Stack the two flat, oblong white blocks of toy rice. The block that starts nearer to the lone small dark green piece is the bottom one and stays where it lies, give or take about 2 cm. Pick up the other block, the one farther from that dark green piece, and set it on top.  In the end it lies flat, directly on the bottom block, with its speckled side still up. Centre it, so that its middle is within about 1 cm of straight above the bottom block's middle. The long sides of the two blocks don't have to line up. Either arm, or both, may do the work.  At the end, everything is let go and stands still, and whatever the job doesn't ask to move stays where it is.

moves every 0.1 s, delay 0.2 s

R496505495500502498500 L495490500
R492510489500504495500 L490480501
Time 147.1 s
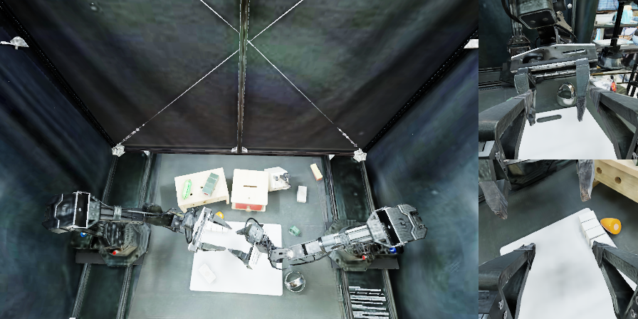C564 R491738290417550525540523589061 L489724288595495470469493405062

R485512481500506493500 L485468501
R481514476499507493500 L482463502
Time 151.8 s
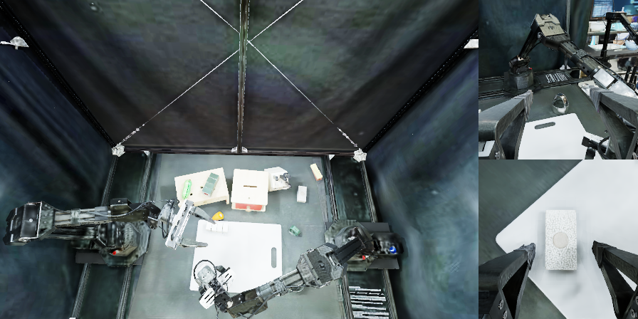C564 R469773264457578546572499569061 L477701288595496469468494405062

R491493502499501503500 L502492503
R491495502 L502492504
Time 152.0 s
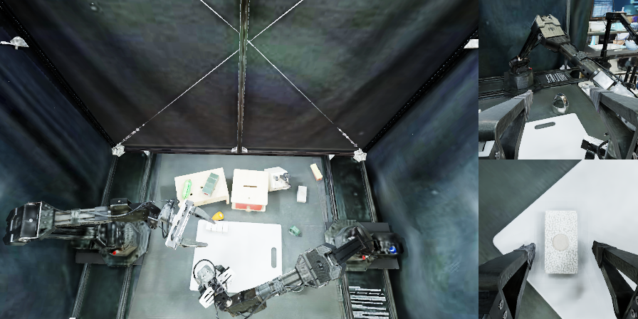C564 R468774265457578546572499569061 L477701288595496469468494405062

R491494503499501503500 L503493504
R492492502499500503500 L503493504
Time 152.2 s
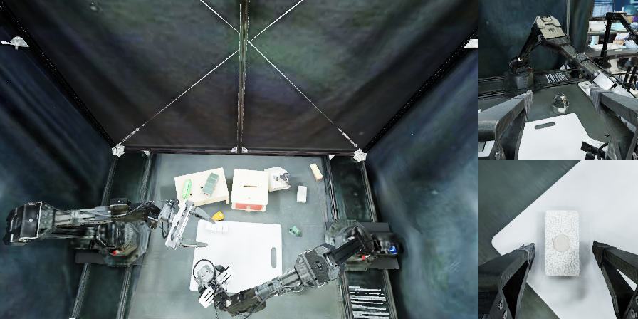C564 R468776265457578546572499569061 L477701288595496469468494405062

R492490502499500503500 L502492504
R493489502499500503500 L502492504
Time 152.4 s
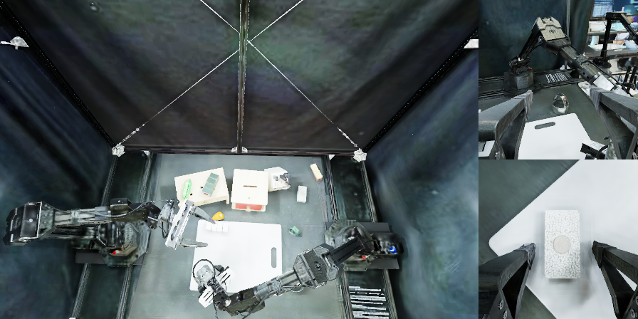C564 R468777265458578546573499569061 L477701288595496469468494405062

R494490501499500503500 L502492504
R494489501499501503500 L503493504
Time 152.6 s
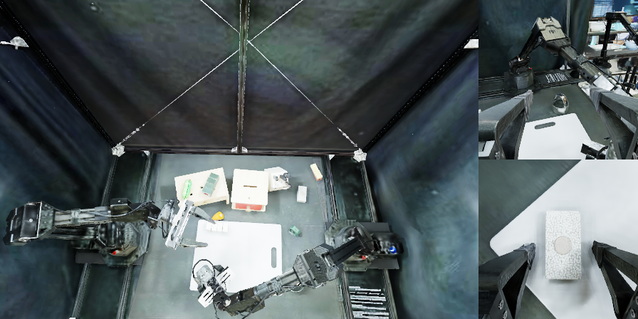C564 R467777265457578546572499569061 L477701288595496469468494405062

R494490502 L503493504
R493489502499500503500 L502495503
R494489501 L502495503
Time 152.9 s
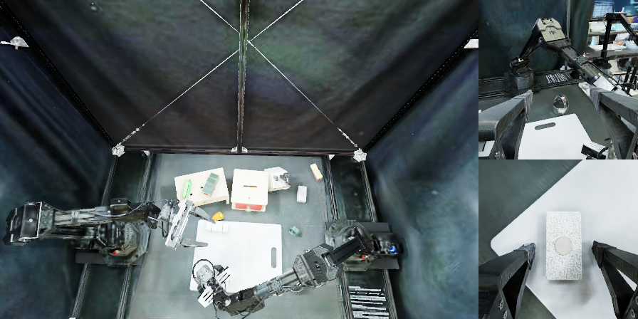C564 R467777265457578546572499569061 L477701288595496469469494405062

R495489502 L502495503
R495489502 L502495503
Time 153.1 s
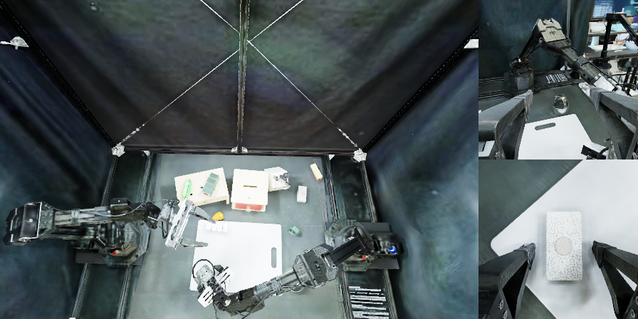C564 R467777265457578546572499569061 L477701288595496469469494405062

R495489501 L502495503
R495489502 L502495504
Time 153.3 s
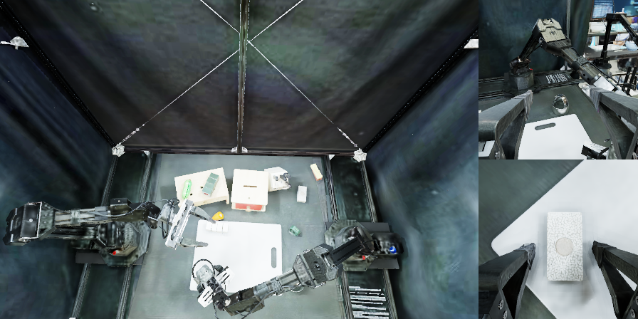C564 R467777265457578546572499569061 L477701288595496469469494405062

R496489501 L502495502
R496489502 L501497501
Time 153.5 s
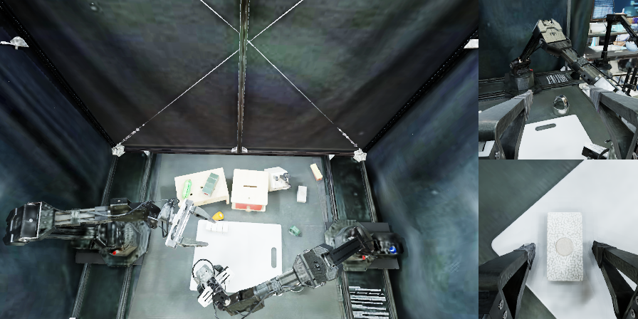C564 R467777265457578546572500569061 L477700289595495469469494405062

R495489502
R496490502
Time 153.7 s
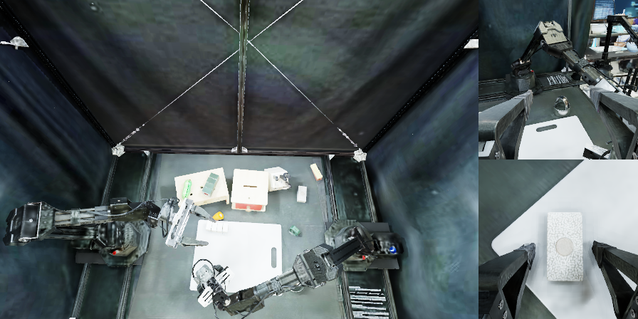C564 R467777265457578546572500569061 L477700289595495469469494405062

R496489503
R496489501
R495489503
R496489501
R496489501
R496488501499501502462
R495487501499500502462
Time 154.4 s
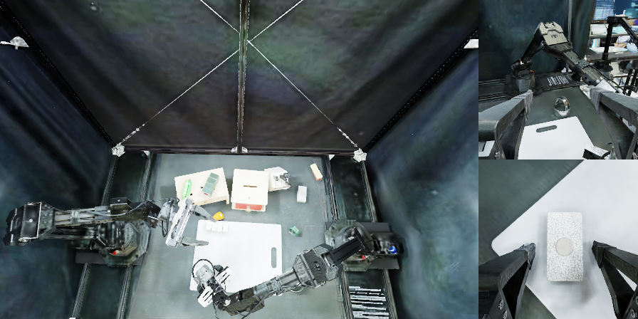C564 R467777265457578546572500569061 L477699289595495470469494405062

R495488502499500502476
R495489501499500503489
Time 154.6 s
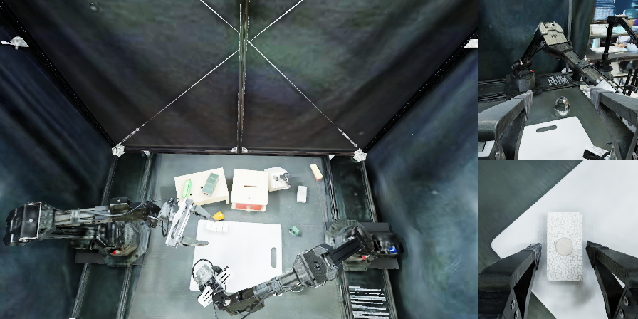C564 R467777265457578546573499569035 L477699289595495470469494405062

R495489501499500503489
R495489501499500503489
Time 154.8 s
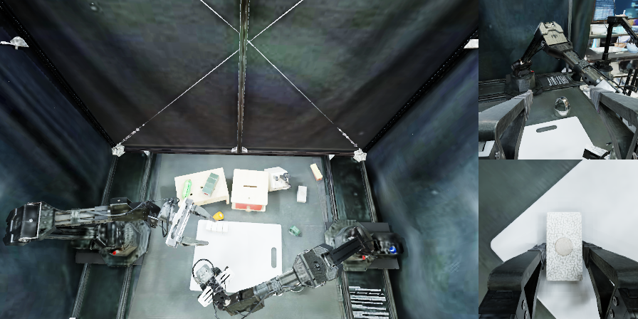C564 R467777265457578546573499569035 L477699289595495470469494405062

R495480502
R496471502
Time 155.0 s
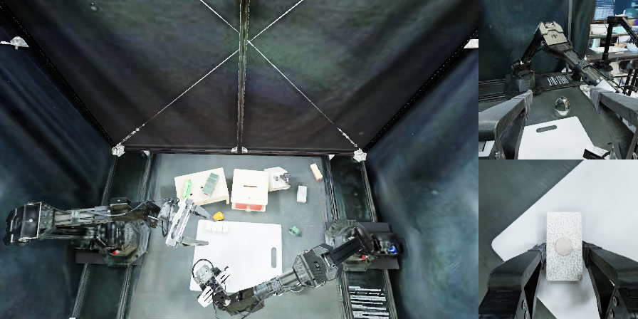C564 R467777265457578546572500569035 L477699289595495470469494405062

R499455503499497502490
R500438503499493504490
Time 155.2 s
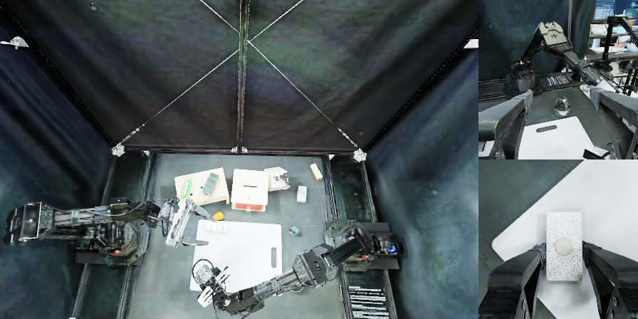C564 R467777265457578546572498569035 L477699289595495470469494405062

R512428511498488505490
R524429519498486504490
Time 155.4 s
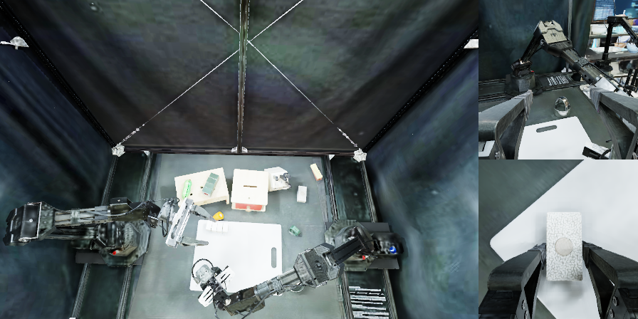C564 R468771265457578545570497572035 L477699289595495470469494405062

R529442521498486504490
R529454521498488504490
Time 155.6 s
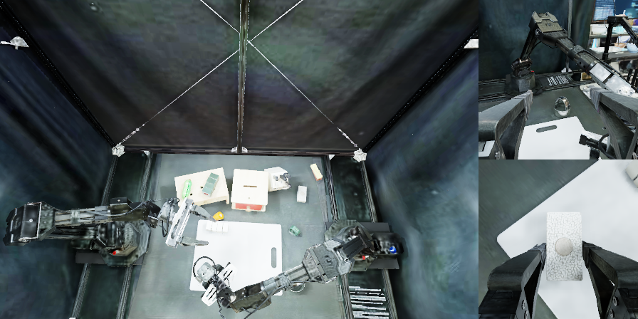C564 R471764267454578542565497576035 L477699289595495470469494405062

R529462520498489504490
R519471513498493504490
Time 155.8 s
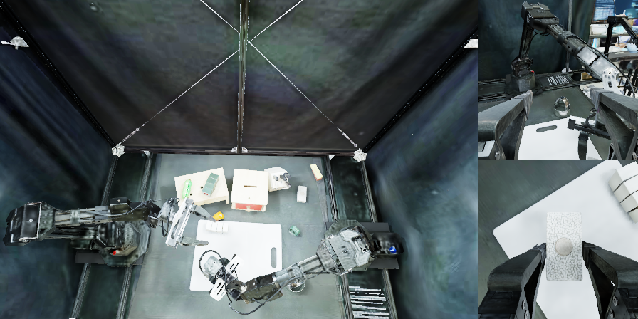C564 R477756271450578538558498581035 L477699289595495470469494405062

R520475513498493503490
R525476515499490503490
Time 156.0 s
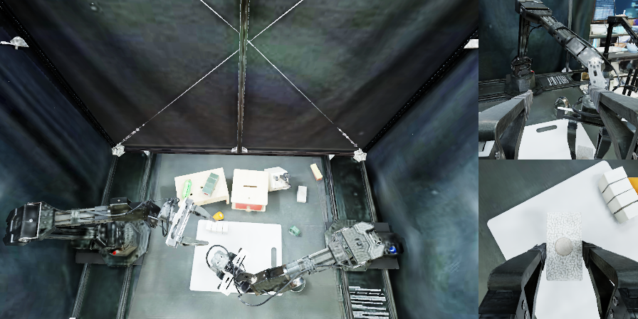C564 R482752274447578534553499585035 L477699289595495470469494405062

R530473519499489503490
R519477514498493503490
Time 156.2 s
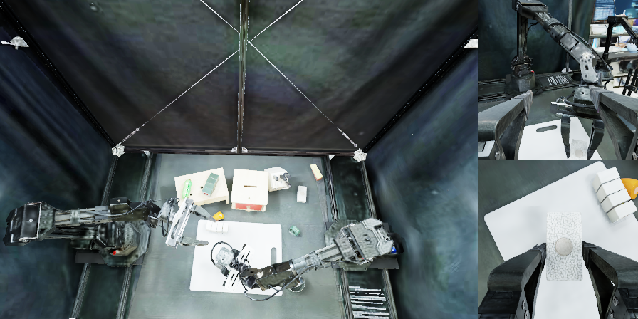C564 R486750276446578531549499587035 L477699289595495470469494405062

R520479514498494503490
R527483515499491502490
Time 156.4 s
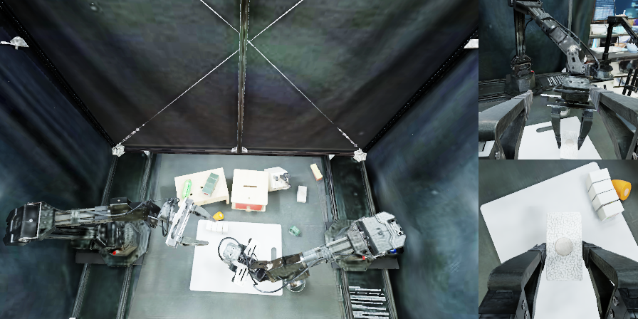C564 R491747279444578528543499590035 L477699289595495470469494405062

R532480519498490503490
R521483514498494503490
